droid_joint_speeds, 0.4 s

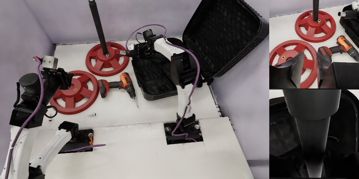R joints 18 120 99 -39 -14 -69, 488 -133 105, 40 38 -83, 91 -7 41, 36. L joints -17 30 55 -37 -2 0, 213 252 326, 94 -25 -22, -25 -97 0, 26. Camera -200 -33 870, 49 -2 -87, -7 -100 -2

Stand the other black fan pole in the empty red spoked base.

[-0.33, -0.70, -0.78, 1.06, -0.42, 0.77, 1.00, 0.00, 0.00, 0.00, 0.00, 0.00, 0.00, 0.73]
